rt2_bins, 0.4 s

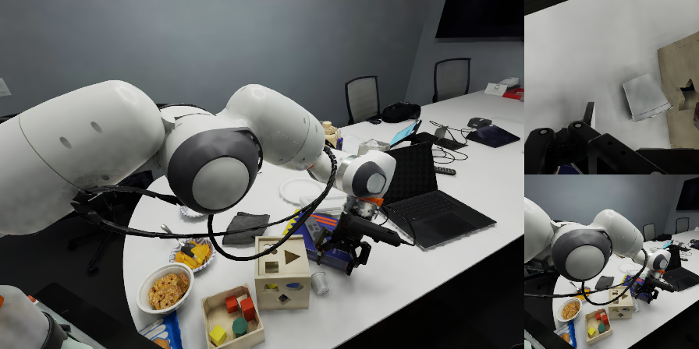R 479 -391 70, -51 20 -84, -26 89 37, 88. Camera 23 -415 646, 77 38 -51, 42 -91 -5

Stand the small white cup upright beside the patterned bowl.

0 120 132 115 128 128 126 1
